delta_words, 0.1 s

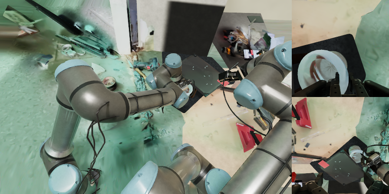R 375 562 482, 1 88 48, -100 -1 3, 88. L 210 871 652, 22 97 13, -83 26 -49, 22. Camera 966, 2 82 57, 100 -2 0

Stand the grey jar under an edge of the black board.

L down 2 tipaway 0 open 14
